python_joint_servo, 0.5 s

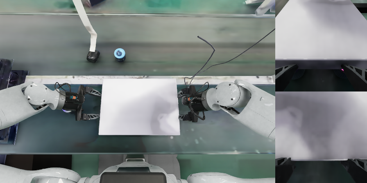R joints -107 30 86 -126 58 6 42, 286 -194 113, 1 50 -87, 100 -1 0, 78. L joints 119 41 -79 -117 -70 -27 -38, 288 164 109, 0 -77 -64, -100 0 0, 79. Camera 150 -7 847, 27 0 -96, 1 -100 0
right.servo_j([-1.861, 0.519, 1.505, -2.202, 1.016, 0.110, 0.732])
right.gripper.move(0.078)
left.servo_j([2.069, 0.708, -1.376, -2.045, -1.214, -0.477, -0.659])
left.gripper.move(0.079)

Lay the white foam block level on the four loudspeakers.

right.servo_j([-2.022, 0.540, 1.662, -2.202, 1.064, 0.125, 0.672])
right.gripper.move(0.079)
left.servo_j([2.064, 0.668, -1.326, -1.994, -1.201, -0.537, -0.699])
